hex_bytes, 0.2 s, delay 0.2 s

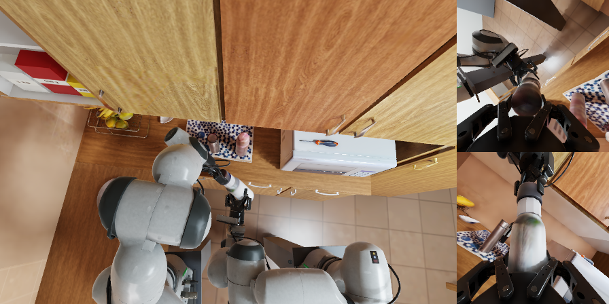R 55 1232 148, 9 -15 98, 79 -60 -16, 79. L -24 1114 185, 52 79 -32, -39 55 74, 68. Camera 1457, 0 96 26, 100 0 0

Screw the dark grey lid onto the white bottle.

7F47FF7FC8008008009007FC80788D7EE80B9F0AFB
